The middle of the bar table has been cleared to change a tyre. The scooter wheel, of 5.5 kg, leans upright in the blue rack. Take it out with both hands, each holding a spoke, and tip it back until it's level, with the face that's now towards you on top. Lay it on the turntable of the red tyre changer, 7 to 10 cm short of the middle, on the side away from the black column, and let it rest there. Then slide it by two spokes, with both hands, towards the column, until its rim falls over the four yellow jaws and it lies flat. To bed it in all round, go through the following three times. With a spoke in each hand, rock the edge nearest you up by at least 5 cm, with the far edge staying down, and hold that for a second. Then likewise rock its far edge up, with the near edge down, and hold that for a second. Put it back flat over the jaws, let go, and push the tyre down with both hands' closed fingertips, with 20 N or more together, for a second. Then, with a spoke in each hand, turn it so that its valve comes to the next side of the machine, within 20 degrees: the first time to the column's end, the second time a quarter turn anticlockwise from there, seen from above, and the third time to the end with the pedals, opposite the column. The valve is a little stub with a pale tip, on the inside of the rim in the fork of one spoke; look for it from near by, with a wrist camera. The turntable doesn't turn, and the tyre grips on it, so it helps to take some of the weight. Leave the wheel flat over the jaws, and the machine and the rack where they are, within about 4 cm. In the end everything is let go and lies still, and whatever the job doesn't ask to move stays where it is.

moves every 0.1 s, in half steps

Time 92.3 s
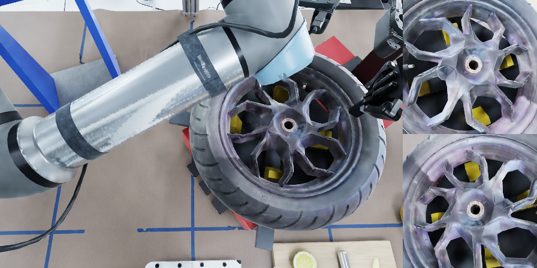C570 R579616300474596491541519589002 L534616321507596472452478415000

L502496502
L504494502
L502494502
L502494502
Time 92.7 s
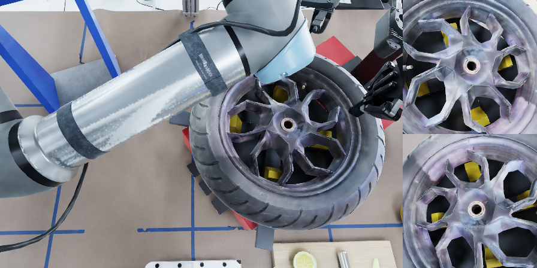C570 R579616300474596491541519589001 L534616321506595471452477415000

L502494502
L502494502
R498500500500500500523 L502496502502500500523
R498500500500500500523 L502498500502500500523
R500500500500500500523 L500500500502500500523
